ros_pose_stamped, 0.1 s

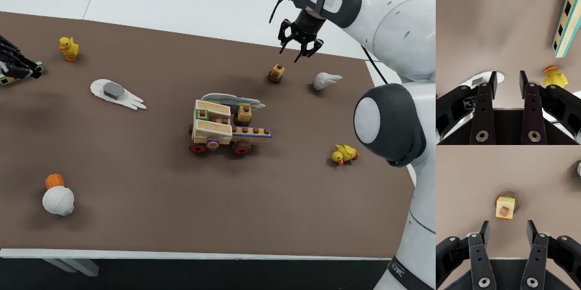R 746 -337 124, 4 8 -100, -52 -85 -9, 53. L 593 403 93, 29 -50 -82, 85 52 -1, 35. Camera 8 11 714, 52 -15 -84, -2 -99 16
right_pose: {position: {x: 0.7463, y: -0.3374, z: 0.1235}, orientation: {x: -0.961, y: 0.272, z: -0.009, w: 0.042}}
right_gripper: {position: 0.0531}
left_pose: {position: {x: 0.5928, y: 0.4034, z: 0.0931}, orientation: {x: 0.464, y: 0.833, z: -0.153, w: 0.260}}
left_gripper: {position: 0.0345}

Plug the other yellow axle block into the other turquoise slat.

right_pose: {position: {x: 0.7597, y: -0.3317, z: 0.0861}, orientation: {x: -0.943, y: 0.332, z: 0.001, w: 0.000}}
right_gripper: {position: 0.0534}
left_pose: {position: {x: 0.6254, y: 0.4777, z: 0.0662}, orientation: {x: 0.428, y: 0.863, z: -0.121, w: 0.238}}
left_gripper: {position: 0.0344}
